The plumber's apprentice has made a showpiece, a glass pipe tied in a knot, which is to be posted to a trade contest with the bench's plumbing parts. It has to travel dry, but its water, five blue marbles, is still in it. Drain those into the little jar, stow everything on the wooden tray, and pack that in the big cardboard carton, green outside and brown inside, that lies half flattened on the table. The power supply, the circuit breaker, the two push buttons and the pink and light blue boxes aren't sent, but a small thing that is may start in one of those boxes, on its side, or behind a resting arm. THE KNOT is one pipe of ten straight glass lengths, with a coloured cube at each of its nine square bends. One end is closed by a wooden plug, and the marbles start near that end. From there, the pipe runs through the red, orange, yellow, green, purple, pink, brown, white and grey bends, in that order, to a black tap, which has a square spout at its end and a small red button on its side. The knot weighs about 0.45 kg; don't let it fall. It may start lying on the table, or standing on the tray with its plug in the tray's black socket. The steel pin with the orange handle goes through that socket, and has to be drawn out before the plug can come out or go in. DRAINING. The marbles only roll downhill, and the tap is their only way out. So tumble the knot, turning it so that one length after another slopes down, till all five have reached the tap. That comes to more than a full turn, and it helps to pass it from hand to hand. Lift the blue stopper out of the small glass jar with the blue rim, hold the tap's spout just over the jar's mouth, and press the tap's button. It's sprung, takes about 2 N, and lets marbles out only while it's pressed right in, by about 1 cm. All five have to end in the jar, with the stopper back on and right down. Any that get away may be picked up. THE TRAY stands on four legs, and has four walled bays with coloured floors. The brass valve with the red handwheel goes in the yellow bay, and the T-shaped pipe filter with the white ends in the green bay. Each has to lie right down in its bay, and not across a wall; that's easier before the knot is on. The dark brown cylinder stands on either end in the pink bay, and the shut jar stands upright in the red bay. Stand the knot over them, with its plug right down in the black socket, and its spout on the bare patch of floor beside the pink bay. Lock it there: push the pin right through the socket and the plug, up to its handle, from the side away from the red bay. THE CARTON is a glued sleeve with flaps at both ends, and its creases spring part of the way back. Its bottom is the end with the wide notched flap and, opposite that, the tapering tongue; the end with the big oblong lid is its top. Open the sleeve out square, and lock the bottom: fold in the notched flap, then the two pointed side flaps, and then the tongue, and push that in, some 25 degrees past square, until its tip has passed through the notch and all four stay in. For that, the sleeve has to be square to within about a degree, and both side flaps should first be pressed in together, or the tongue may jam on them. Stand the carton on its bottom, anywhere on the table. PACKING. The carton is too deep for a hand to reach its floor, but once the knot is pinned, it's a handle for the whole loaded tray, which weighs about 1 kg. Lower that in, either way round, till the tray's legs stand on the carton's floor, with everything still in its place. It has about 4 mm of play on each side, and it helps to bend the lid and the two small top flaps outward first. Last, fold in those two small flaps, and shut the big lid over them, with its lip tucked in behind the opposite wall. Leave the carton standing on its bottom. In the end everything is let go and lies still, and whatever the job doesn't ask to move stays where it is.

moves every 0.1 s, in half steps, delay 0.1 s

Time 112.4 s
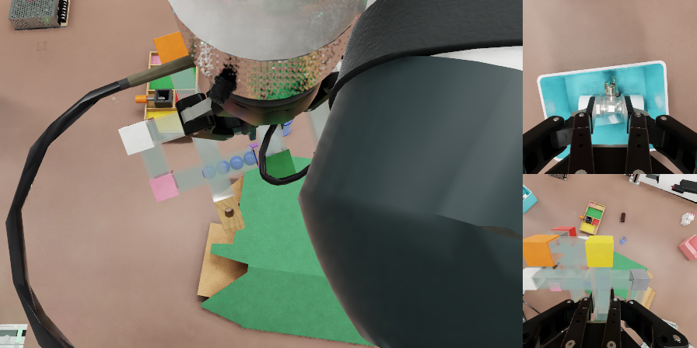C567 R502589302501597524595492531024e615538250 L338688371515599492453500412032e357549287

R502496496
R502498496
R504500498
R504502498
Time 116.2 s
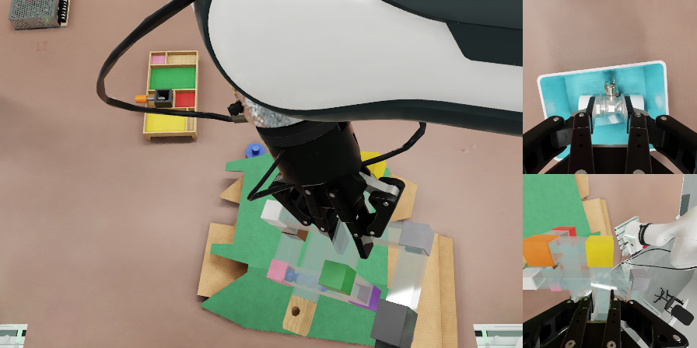C567 R526610275537577448575442467024e604542261 L338688371515599492453500412032e357549287

R479490472452536487490
R475486473450534491490
R470484477450534493490
R466480483450534495490
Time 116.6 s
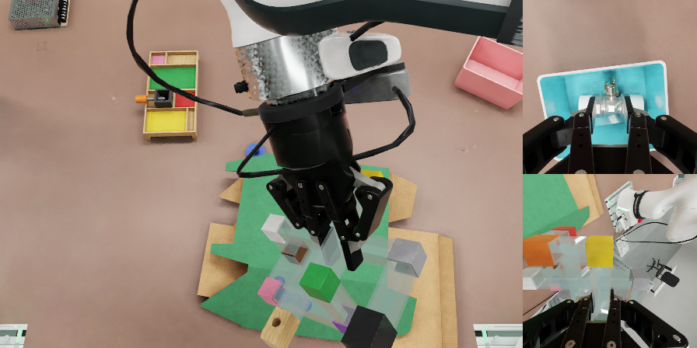C567 R522610272526563427567434467024e602544266 L338688371515599492453500412032e357549287

R462476485448534497490
R458472491448532501490
R456470495446530503490
R452468501448530507490
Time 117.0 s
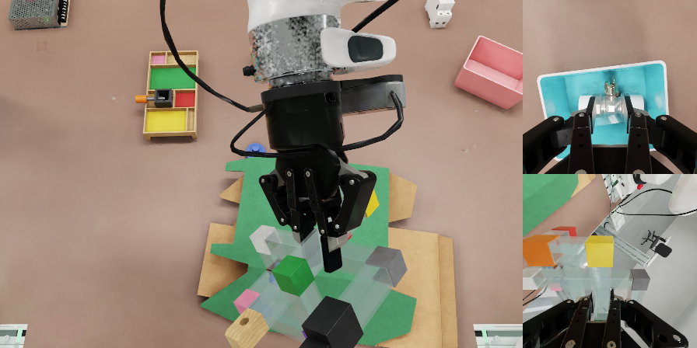C567 R516607271510545411564429471024e602546270 L338688371515599492453500412032e357549287

R450466503448530509490
R448464509448530513490
R444464513448530515490
R442464519450530519490
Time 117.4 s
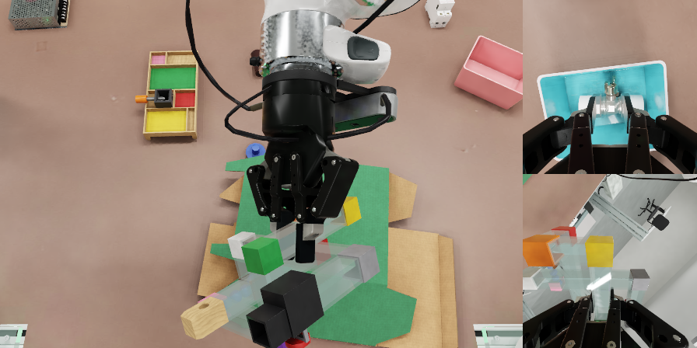C567 R508603272492524403564427477024e601547273 L338688371515599492453500412032e357549287

R439466523451530523490
R439466525453530527490
R441466527455530531490
R441466529457530533490
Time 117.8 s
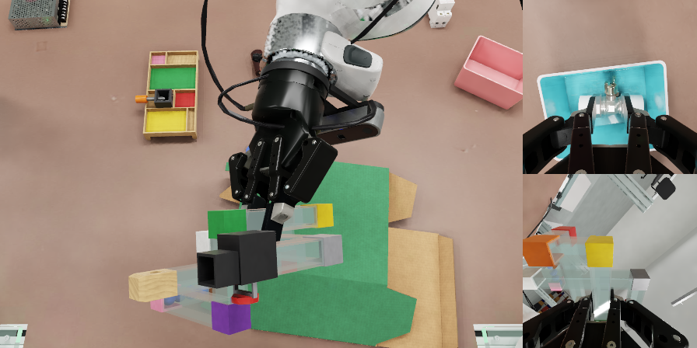C567 R499598276474501403568429481024e600549276 L338688371515599492453500412032e357549287

R443466531459530535490
R445464533461530537490
R445464533463532539490
R447464533465532541490
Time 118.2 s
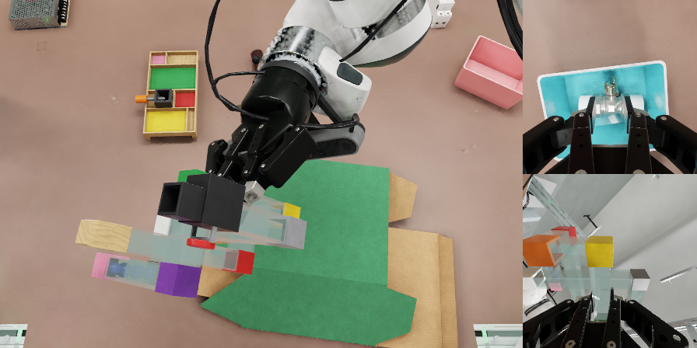C567 R491594281460480411576438480024e599551279 L338688371515599492453500412032e357549287

R449464533467532541490
R453464531471534543490
R455462533473534543490
R459462531475536545490
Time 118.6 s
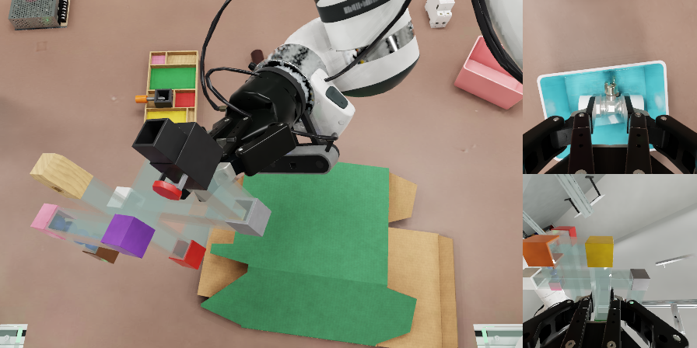C567 R483589286450461423582450473024e597552280 L338688371515599492453500412032e357549287

R463460531477536546490
R467460529481538546490
R473458527483538548490
R479456526485538548490
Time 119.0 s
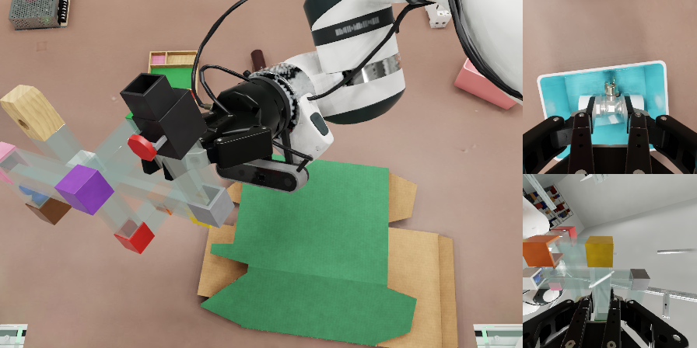C567 R477585290445445437584463459024e595554281 L338688371515599492453500412032e357549287

R483456524487538548490
R492466518491526538490
R500478510493514526490
R504484508494506518490
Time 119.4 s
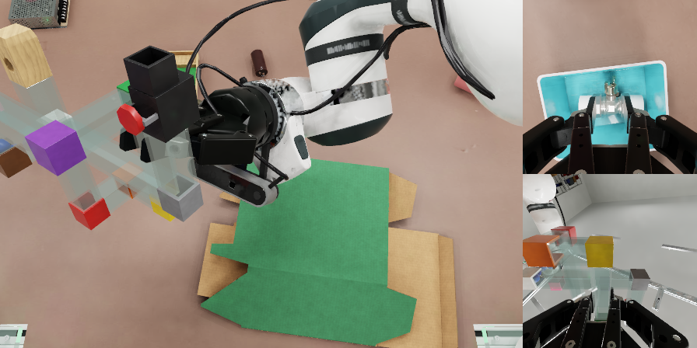C567 R474581292446435447581475447024e593555281 L338688371515599492453500412032e357549287

R506486506494502514490
R506486506494500512490
R506486504494500512490
R504490504496500510490
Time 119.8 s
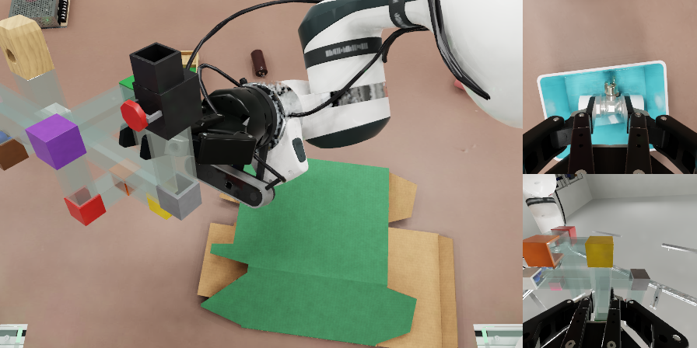C567 R475580292447433448582477447024e593555282 L338688371515599492453500412032e357549287

R500496504498500506490
R498498504
R498498504
R498496502
